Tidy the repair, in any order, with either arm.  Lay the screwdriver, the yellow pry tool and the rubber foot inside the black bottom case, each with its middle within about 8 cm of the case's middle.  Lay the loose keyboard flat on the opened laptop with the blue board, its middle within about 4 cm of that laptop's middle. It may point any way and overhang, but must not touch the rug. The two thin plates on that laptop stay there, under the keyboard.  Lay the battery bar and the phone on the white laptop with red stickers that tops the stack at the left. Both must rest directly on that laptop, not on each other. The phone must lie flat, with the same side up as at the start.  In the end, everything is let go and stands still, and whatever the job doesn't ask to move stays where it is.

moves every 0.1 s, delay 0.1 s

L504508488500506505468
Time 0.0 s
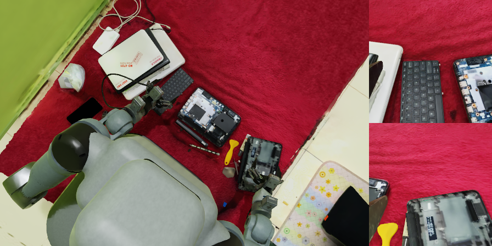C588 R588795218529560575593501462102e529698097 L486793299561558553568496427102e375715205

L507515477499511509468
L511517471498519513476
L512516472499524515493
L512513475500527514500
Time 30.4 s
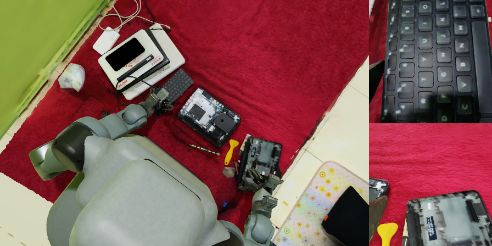C588 R588795218529560575593501462102e529698097 L481837297542581542570501429097e383732225

L531463487498525506490
L536480485498529506490
L541489483498530505490e504505571
L540497480498530504490e511504574
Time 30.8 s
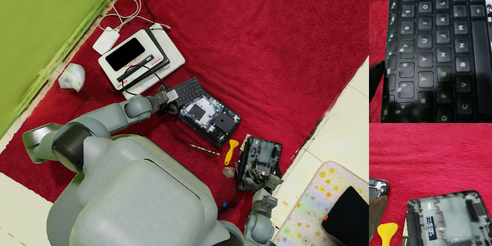C588 R588795218529560575593501462102e529698097 L494826289546587519537502407097e380730244

L539500481498531502490
L537503481498531500490
L535504483498530499490
L536504482498530497490
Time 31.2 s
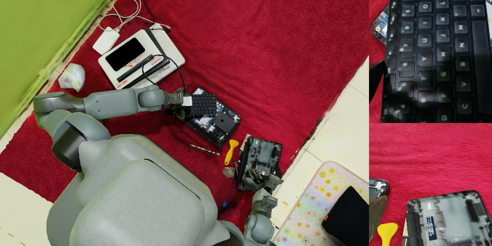C588 R588795218529560575593501462102e529698097 L509827279549587494493497400097e388731270

L536504483499530495490
L534508485499529493490
L534511484499528492490
L528524488499522494490
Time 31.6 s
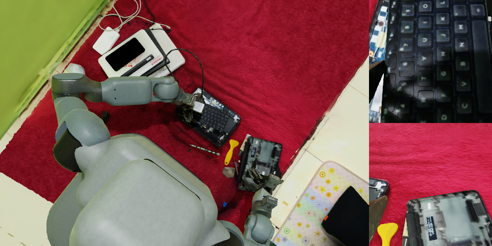C588 R588795218529560575593501462102e529698097 L523829270550581470452497412097e401733283

L523533490499516495490
L510533497500507498490
L501527502
L499517504
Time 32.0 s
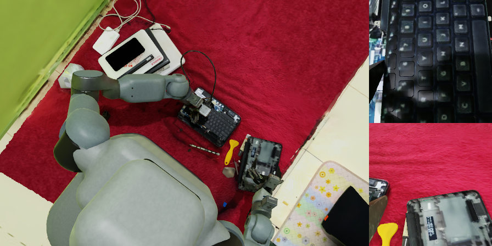C588 R588795218529560575593501462102e529698097 L529840267549579463440499420097e413737285

L501510501
L502504501
L502501501
L502499502
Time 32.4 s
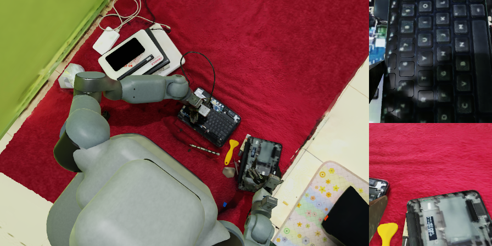C588 R588795218529560575593501462102e529698097 L529843267549579463441499420097e414738285

L502499502
hold
hold
hold
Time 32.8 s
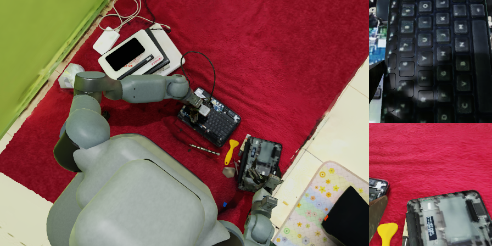C588 R588795218529560575593501462102e530698097 L529842267549579463440499420097e414738285

hold
R487506502495495498460 L500500500500500500514
R474513503491490497460 L500500500500500500505
R466514505487483496468 L500487500
R466515505484478495487 L500475500
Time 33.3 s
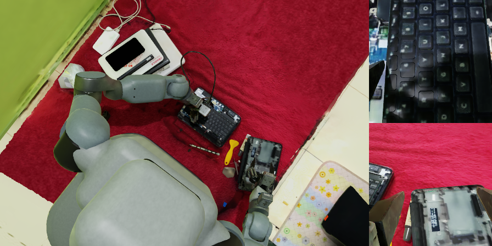C588 R580800218522568570597493475063e536697098 L529841267549579463440499420100e412736286

R467513506484475495500 L496456507
R467512507485473497500 L491444514
R467512507487472498500 L482446531
R469512507488472498500 L476453540
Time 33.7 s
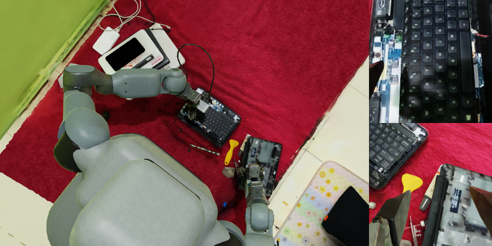C588 R569805219505580559599487510060e552694101 L525826272549579463440499420100e406731290

R468514506490471499500 L469464550
R469513507491470500500 L468468552
R471515504492470501500 L467471553
R472514506494471501500 L467472554
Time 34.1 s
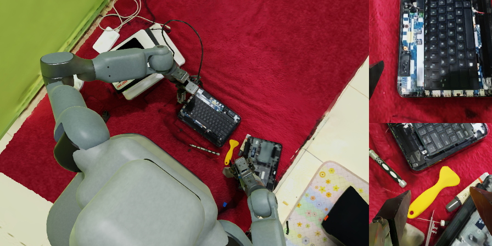C588 R553811221480589542582492557060e569697112 L511810293549579462440499420100e394717297

R472514506496471503500 L467473553
R471514507498471505500 L467474553
R473515506500471506500 L474480542
R472516506500471507500 L480485532e493491501
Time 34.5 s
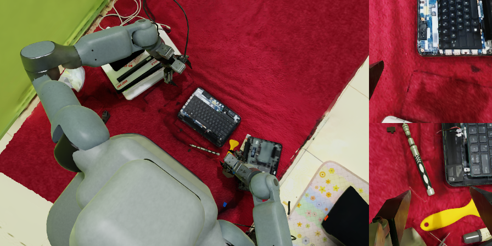C588 R540817222460588525551498586060e573708123 L499800312549579463440500420100e388708300

R475515506500480505500 L490493515e497498498
R478514507501489503500 L496498506
R486508502500495502500 L498501499
R495503500
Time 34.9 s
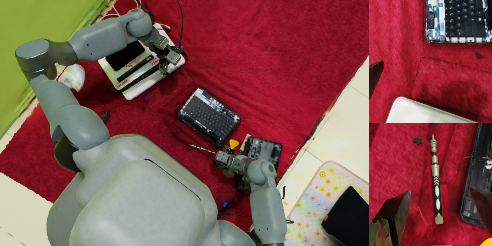C588 R531822223450585516532500595060e573717130 L496798316549579463440500420100e387707300

hold
hold
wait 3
R495516502500500500472
R489532504500500500472
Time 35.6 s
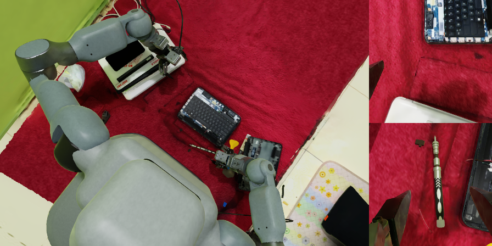C588 R531823224451585516532500595056e572719131 L496798316549579463440500420100e387707300

R485545504500500501480
R486550504500501500495
R491540501
R494526499
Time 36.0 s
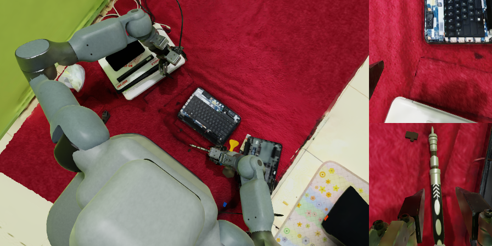C588 R525841226450585517532500595032e566728136 L496798316549579463440500420100e387707300

R500515500
R500509501
R500505500
hold
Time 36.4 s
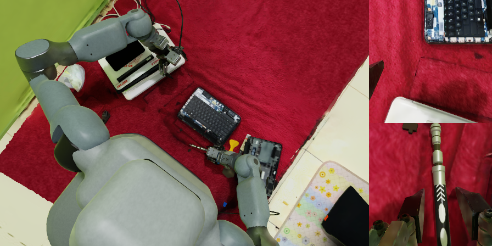C588 R525845226451585517532500595032e564730138 L496798316549579463440500420100e387707300

hold
hold
hold
R500500500500500500468
R500500500500500500468
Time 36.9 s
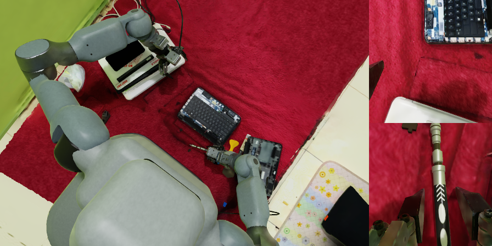C588 R525846226451585517532500595022e563730138 L496798316549579463440500420100e386707300

R500500500500500500479
R500500500500500500490
R500500500500500500490
R500500500500500500490
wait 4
R500488500
R500477500
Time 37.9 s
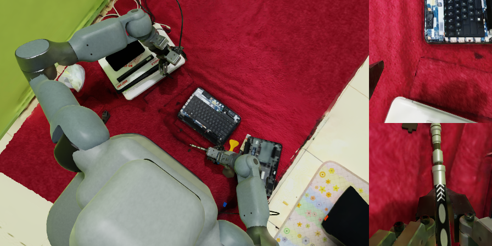C588 R525844226451585517532500595011e565729137 L496798316549579463440500420100e386707300

R507458498499503500490
R513445496499506499490
R529456491498515497490
R538473486496524496490
